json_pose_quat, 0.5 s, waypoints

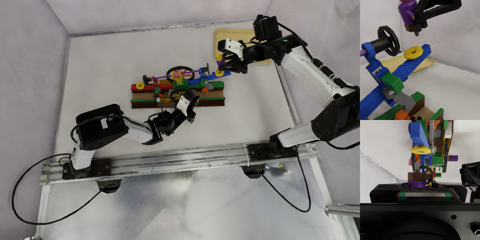R 313 -189 247, 25 74 -62, -97 22 -12, 39. L 217 -90 159, 64 -77 5, -77 -64 0, 0. Camera -145 5 885, 36 -2 -93, -9 -100 -2
{"right": {"position": [0.313, -0.189, 0.247], "rotation": [0.370, -0.580, 0.689, 0.228], "gripper": 0.039}, "left": {"position": [0.217, -0.090, 0.159], "rotation": [0.308, 0.625, -0.292, 0.655], "gripper": 0.000}}

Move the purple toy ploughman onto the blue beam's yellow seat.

{"right": {"position": [0.312, -0.175, 0.231], "rotation": [0.358, -0.574, 0.696, 0.239], "gripper": 0.033}}
